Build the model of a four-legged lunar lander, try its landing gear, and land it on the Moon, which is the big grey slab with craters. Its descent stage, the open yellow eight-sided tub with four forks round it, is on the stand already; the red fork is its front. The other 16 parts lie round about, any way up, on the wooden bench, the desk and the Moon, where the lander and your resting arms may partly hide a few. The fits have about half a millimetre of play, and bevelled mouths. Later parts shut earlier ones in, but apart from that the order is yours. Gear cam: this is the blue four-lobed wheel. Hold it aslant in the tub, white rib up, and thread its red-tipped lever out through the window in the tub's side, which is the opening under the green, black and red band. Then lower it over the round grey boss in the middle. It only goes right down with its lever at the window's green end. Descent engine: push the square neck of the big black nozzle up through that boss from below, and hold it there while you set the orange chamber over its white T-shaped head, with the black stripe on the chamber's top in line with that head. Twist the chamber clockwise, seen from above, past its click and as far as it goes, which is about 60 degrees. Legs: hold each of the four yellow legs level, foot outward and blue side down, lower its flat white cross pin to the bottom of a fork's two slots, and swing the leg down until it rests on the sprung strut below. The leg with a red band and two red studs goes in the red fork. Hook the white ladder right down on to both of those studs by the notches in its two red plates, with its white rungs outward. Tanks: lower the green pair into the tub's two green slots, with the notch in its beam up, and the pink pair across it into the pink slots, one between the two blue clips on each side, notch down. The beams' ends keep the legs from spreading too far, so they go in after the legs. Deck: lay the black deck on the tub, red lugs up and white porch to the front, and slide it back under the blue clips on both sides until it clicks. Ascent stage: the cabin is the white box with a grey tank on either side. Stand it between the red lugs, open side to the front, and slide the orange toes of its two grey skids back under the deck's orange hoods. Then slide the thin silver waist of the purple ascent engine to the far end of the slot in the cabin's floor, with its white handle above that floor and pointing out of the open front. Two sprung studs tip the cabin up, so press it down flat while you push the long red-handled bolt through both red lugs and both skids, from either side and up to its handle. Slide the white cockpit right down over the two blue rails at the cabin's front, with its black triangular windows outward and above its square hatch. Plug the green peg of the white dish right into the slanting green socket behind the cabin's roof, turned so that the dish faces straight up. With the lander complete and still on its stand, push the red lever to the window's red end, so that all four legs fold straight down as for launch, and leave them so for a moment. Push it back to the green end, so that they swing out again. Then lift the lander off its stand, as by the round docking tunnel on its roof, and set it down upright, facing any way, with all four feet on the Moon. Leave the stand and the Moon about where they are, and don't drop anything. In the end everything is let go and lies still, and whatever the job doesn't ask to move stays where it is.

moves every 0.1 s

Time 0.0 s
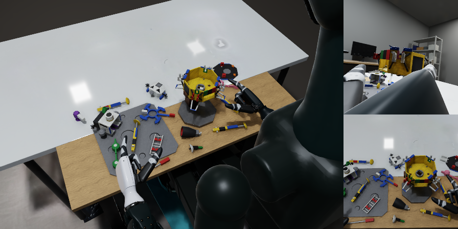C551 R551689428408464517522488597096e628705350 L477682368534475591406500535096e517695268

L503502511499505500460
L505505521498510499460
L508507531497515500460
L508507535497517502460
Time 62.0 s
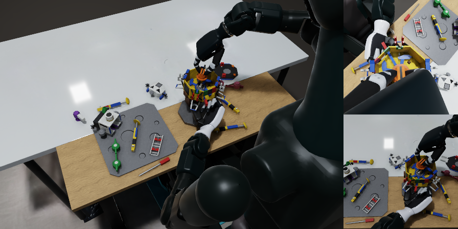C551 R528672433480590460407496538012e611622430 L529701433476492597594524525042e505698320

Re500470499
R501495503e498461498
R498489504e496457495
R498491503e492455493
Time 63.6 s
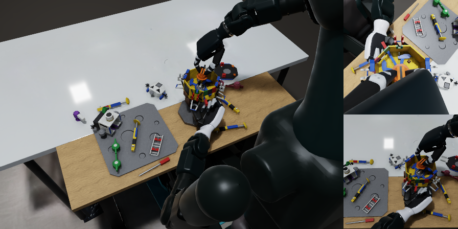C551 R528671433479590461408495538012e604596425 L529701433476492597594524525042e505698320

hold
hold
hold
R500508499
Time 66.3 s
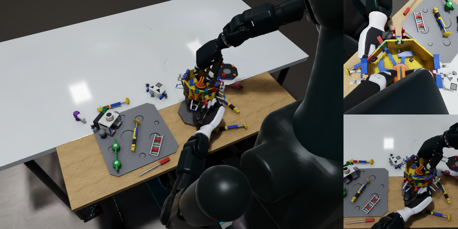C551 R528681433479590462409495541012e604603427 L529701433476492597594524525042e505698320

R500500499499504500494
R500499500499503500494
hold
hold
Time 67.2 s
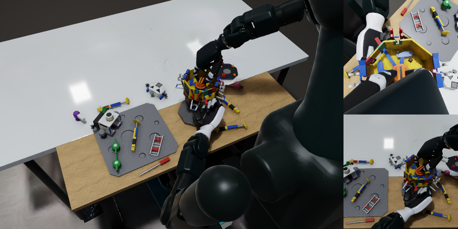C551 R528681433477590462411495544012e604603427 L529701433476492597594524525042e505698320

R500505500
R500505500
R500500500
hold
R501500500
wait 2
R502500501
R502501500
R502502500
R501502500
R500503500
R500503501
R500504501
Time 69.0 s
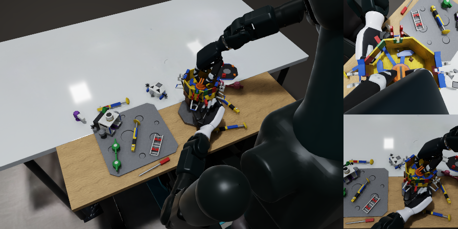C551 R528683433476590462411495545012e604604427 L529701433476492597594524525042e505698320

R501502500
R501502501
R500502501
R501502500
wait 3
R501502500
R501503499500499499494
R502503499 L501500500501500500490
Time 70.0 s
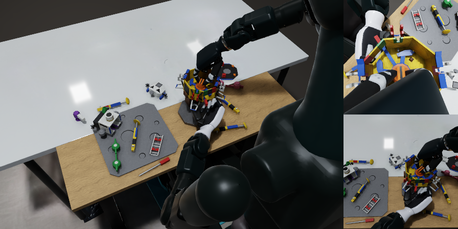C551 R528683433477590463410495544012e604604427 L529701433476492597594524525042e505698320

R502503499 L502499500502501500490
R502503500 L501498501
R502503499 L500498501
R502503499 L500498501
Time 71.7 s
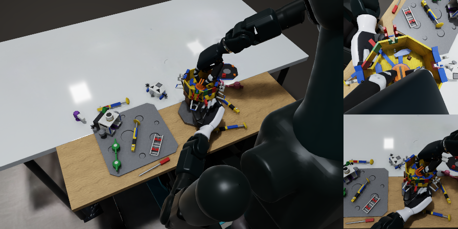C551 R528683433470590468420495559012e605603427 L529701433476491597594523525042e505698320

R500500499499515500494
R500500499499516500494
R499500499499516500493e490489495
R500500499500516500493e481479491
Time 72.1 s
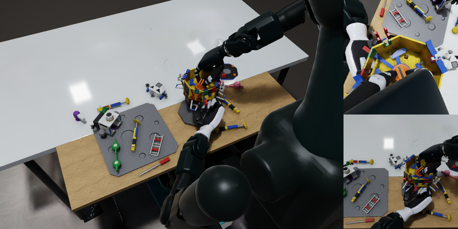C551 R528683433463589473434495575014e603600426 L529701433477491597594523525042e505698320

R499499499501515499492
R498499498501514499492
R497499499501514498491
R497499499501514498490
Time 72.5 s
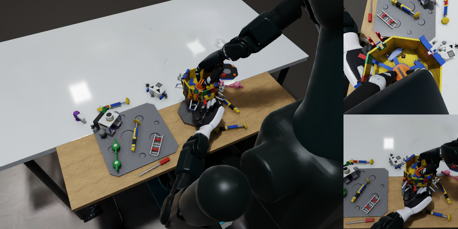C551 R527683433457588481452495587016e593591421 L529701433476491597594523525042e505698320

R498500499501514498490
R500500498501514498490
R500500499501515498490e472486480
R500499499501515499490e473488480 L502500500
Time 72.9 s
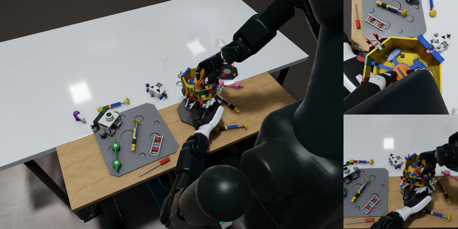C551 R527683433455589490470495595017e584586415 L528701433476491597594523526042e505698320

R500499500501515499490
R500499500501515498490 L502500499
R501500500500515499490e478494483 L502500499
R501500500500514499490
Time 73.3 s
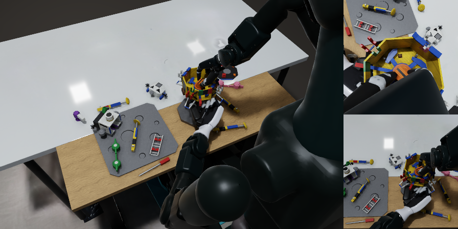C551 R526683433454589499488495599019e576584409 L528701433476491597594523526041e505698320

R501500499500513499490 L502500500
R501501499500513499490
R501502499499512500490e481496483
R502501500499510500490e482496482 L502500499
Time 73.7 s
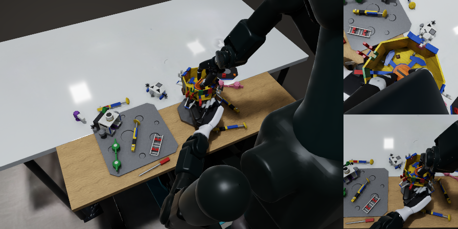C551 R526683433455589506502495600021e571583405 L528701433476491597594523526041e505698320

R502500501500506499490
R502501500500504499490
R502501500499504500490
R503501501499504500490
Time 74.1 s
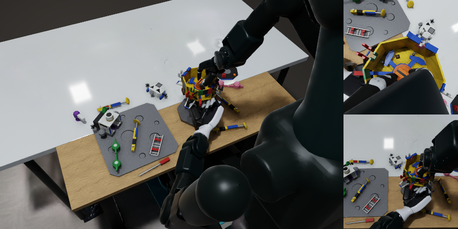C551 R526683433456589507504494600021e568582402 L528701433476491597594523526041e505698320

R503501501499504500490
R503501501499504500490
R503501501499503500490
R503501501499503500490
R503500501499501500514 L501501500
R502499500498498501513 L500502500
R502501500498493501511 L499502501500501500490
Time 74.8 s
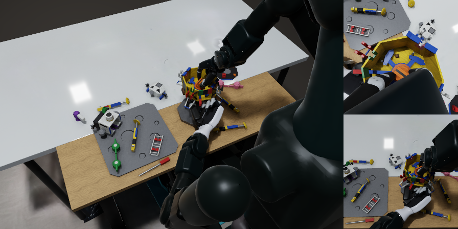C551 R527683434456590505499494600025e569582402 L528701433476491597594523526041e505698320

R502502499498490500500 L498503501500502500490
R499501498498487501500 L498503501
R497499498499484502500 L498503501499502501490
R497499499498483502500 L499503501499503501490
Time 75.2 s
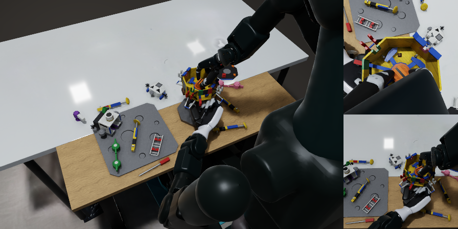C551 R527683434456590495478494597026e573582406 L528701433478490597594523523041e504697320

R498500499498482501500 L500503501499503501490
R499500500499482501500e524506520 L499503501
R499499500499482501500e527508522 L499503501499502500490
R501500501497484502500 L500503501
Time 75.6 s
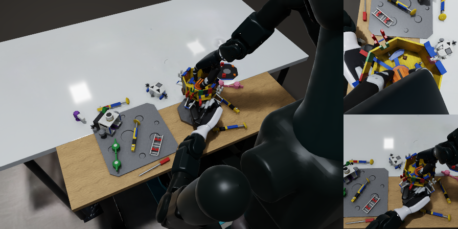C551 R526683433461590483450495587026e580584411 L528701433481490598595523521041e502697321

R502499502498484502500 L499503500499503501490
R502499502499485501500 L499503500
R501498502499485501500e524511517 L499503501
R501498502499487501500e526513519 L499503501
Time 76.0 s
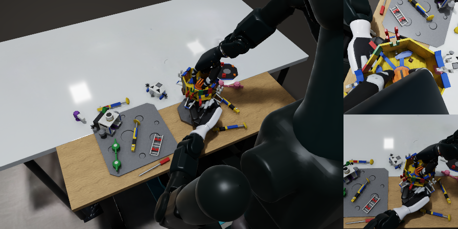C551 R526684432468591473429496571026e585587415 L528701433483489598595523519041e501697321

R502499505498492503500 L499503500
R502499505499495502500 L500503500
R500498502499496501500 L500503500
R500498501e513507508 L500503500
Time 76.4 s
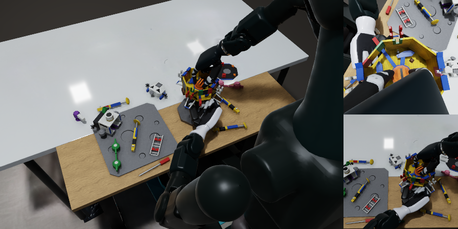C551 R527684433469590469423496564026e589590419 L528701433483489598595523519041e501697321

R500498501e513506507 L499503500
R501498503 L499503500
R500497502 L500503500
R499497501 L500503500
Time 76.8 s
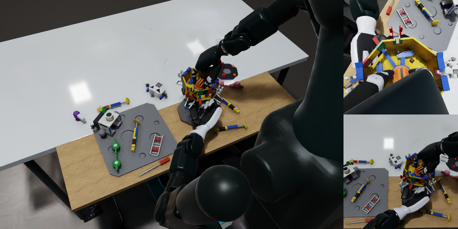C551 R527684433469590468423496564026e591591420 L528701433483489598595524519041e501697321

R499497502 L499503500
R499497501 L500502500
R499498501 L500503500
R500498501 L500503500
L500503500
L499502500
L500502500
L500503500
R500500501500499500472 L499503500
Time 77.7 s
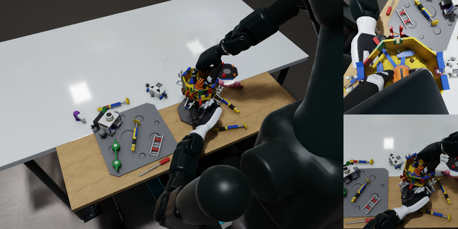C551 R527684433468589468424496564026e592591420 L528701433483489598595524519041e501697321

R501500501500497500472 L498503500
R500499501500498500480 L498503500500500500490
R500499501500499500480e509506506 L497503499
R500500501500500500480e510508506 L497503499
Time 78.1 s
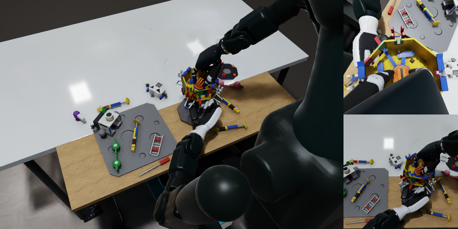C551 R527683433470590468422496563026e593592421 L528701433484489598595523519041e501696321

R501501502 L497503499501499500490
L497503499
L497504499
L497504499
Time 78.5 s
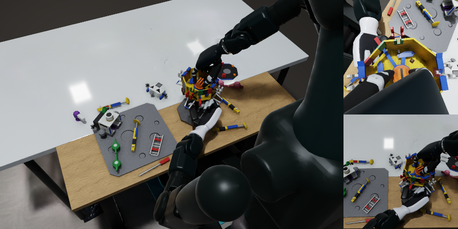C551 R527683433469589467422496563026e594593422 L528701433484488598595523519041e501696321

L497503499
L498503499
L498503499
L498502500
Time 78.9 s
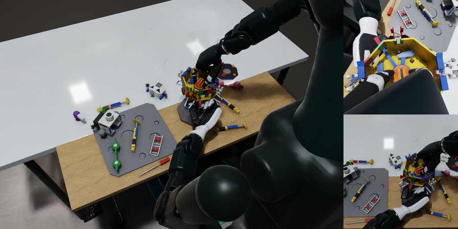C551 R527683433469589467422496563026e595593422 L528701433484488598595523519041e501696321

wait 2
R500500499 L499499500499501501490
R500501497500499500490 L499498500499502501490
R501502498 L499499500
R502502499 L499499500499502502490
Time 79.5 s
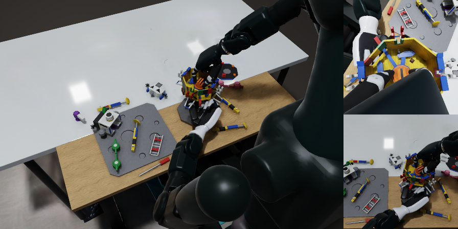C551 R527684433469589468422495563026e595593422 L528701433484488598595524518041e500696321

R502502498 L500499500498501502490
R502503498
R503503498e505504503 L501496500
R503503498e505504503 L500494501500503499490
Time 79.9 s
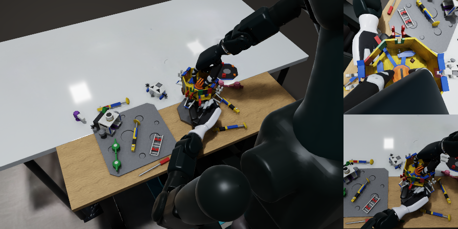C551 R527684433469589468422495562026e595594422 L527701433485490598595525517041e500696321

R503502498 L500496501501501498490
R503502498 L501497501
R503502498 L501497501502500501490
R502502498 L500497502502501503490
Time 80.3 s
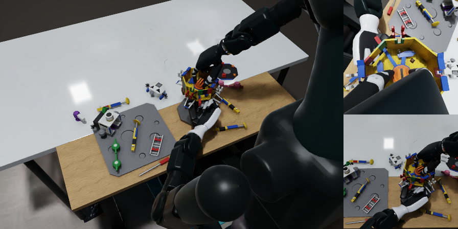C551 R527684433468589468422495562026e596594423 L527701433486489598595525516041e499696321

R502502498 L499497501500500501490
R502502498 L499497500499499500490
R502502499 L499496501
R502501499 L500495502501500499490
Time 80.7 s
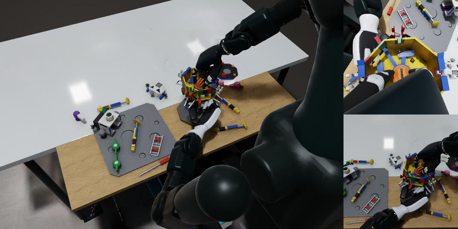C551 R527684433468589468422495562026e596594423 L527701433486490598595526517041e499696321

R501501499 L500496502
R501501499 L500496502
R501501499 L500496502
R501501499 L500496501
R501501499 L500496501
R501501499 L500496501
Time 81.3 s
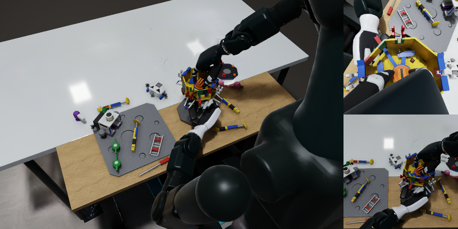C551 R527684433468589468422495562026e596594423 L527701433486489598595526516041e499696321

R501501499 L500497501
R502501499 L500497501
R500502497 L500496501
R499502496 L500496501
R498503496 L500497499
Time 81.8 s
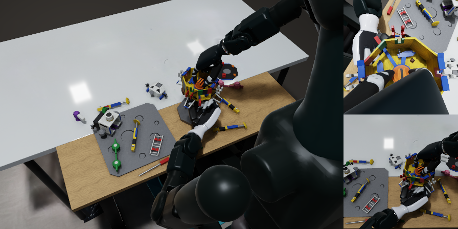C551 R527684433468589468422495563026e596594423 L527701433486490598595525516041e499696321

R498504495 L500498498
R498503496 L501497499
R499503496 L500496499
R499503496 L501496499
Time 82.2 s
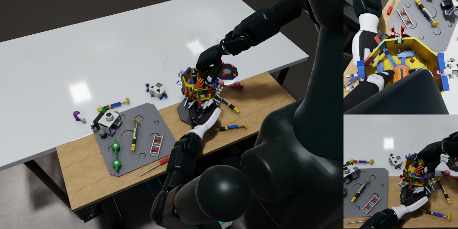C551 R527684433468589469422494563026e596594423 L527701433486490599595526516041e499696321

R499503496 L500496499
R499503496 L500496499
R499503496 L501496499
R499503496 L501496499
R499503496 L501496499
R499503496 L501496499
R499503496 L501496499
R499503496 L501497499
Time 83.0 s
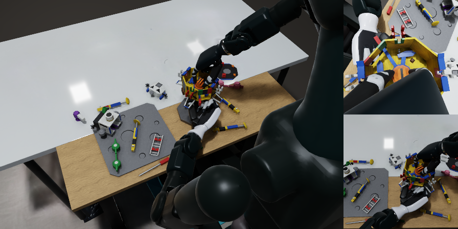C551 R527684433468589469422494563026e596594423 L527701433486490599595526516041e499696321

R499503496 L500497500
R499503496 L500498500
R499503496 L500498500
R498504496499501499490 L500497501
R498504495 L500496502
R498502496499501499490 L500496502
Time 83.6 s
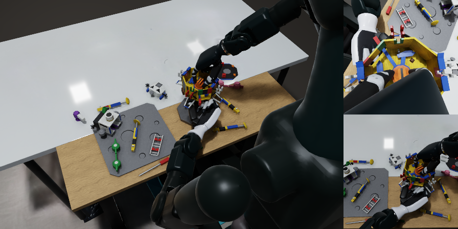C551 R527684433468590469423495564026e596594423 L527701433486490599595526516041e499696321

R497501496499502500490 L500497502
R498501497500504500490 L500497502
R499502497500505500490 L500497502
R498502497500506500490 L500497502
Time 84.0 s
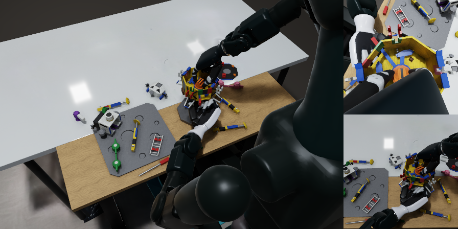C551 R527684433466590471428495569025e595593422 L527701433486490599595526516041e499696321

R498502496500507500490 L500496502
R498502496500507500490 L500497501
R498502496499507500490e488493493 L500497501
R498502496499508500490e486491492 L500497501
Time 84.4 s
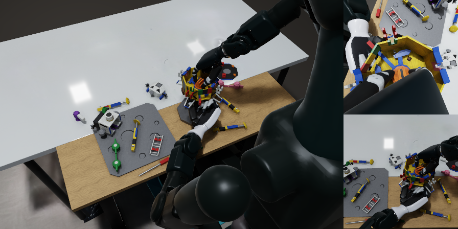C551 R526684433462589475436495577025e594592421 L527701433486490599595526516041e499696321

R498501497501507499490 L500498501
R499501497501508499490 L500498501
R499502497500509499490 L500498501
R499502497499506500490e487494492 L500498501
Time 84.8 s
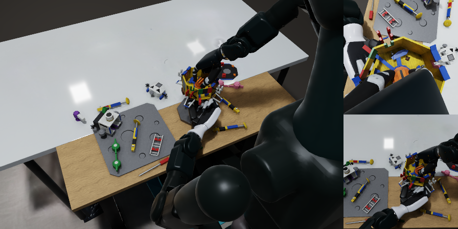C551 R526684433460589480445494583025e591590420 L527700433486490599595526516041e499696321

R500503497e489494493
R500502497
R500502497
R500503497
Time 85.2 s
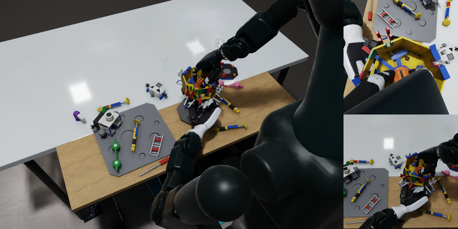C551 R526684433459589480446494584024e589589418 L527700433486490599595526516041e499696321

R500503497
R500503498
R500503497
R500501498500500499514 L500501500
R500499499500500499513 L500504499
R500498500499495499511 L500504499
R499498499499489500500e500498499 L500507499
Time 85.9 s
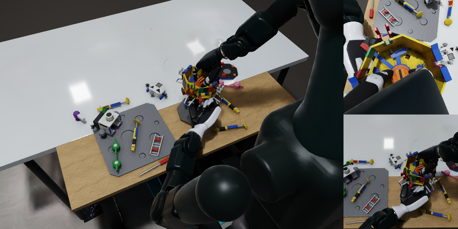C551 R526684434462590479442495581027e589589418 L527699433486488598595525516041e499696322

R498498499499487501500e504500502 L500509499
R498496499499487501500 L500509498
R498496500498488501500 L500509498
R498497501499489501500 L500510498497500501490
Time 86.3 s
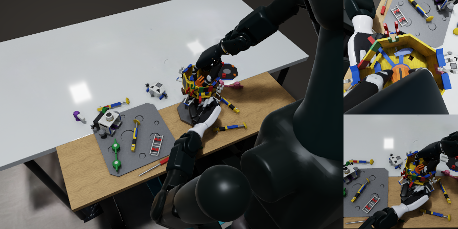C551 R527683434467590472428495569027e591589419 L527698434486487598596524517041e499696322

R497498500499494501500e510508507 L500511498497500501490
R497498499e508506506 L500511498497500501490
R498499499 L499510498
R497499498 L498509498
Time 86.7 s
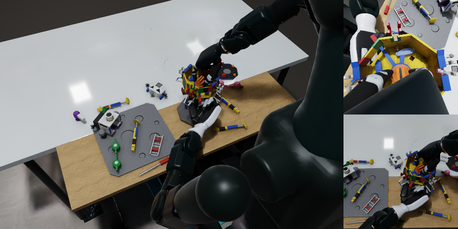C551 R527683434469590470426496567027e592591420 L527698434486487598596524517041e499696322

R497498498 L498508498
R497498498 L498507499
R497498498 L498506499
R497498499 L499504499
R497498499 L499503499
R498498499 L500503499
R498499499 L501502499
R498499499 L500502499
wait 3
L501502500
L500503500
L500504500
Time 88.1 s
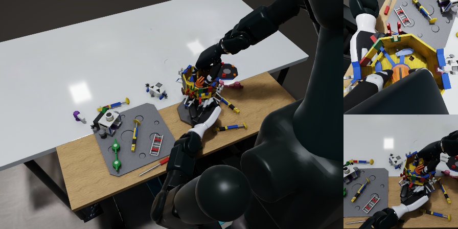C551 R527683434468590470426496567027e593591421 L527699433486488598596524516041e499696322

L499505500
L499505500
L499503500
hold
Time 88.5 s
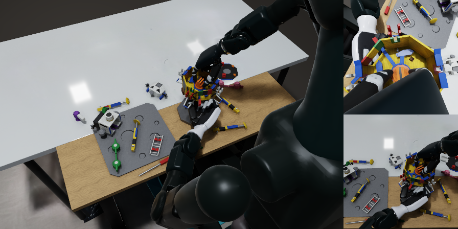C551 R527683433468590469425496567027e592591421 L527700433486488598595525516041e499696322

hold
hold
hold
hold
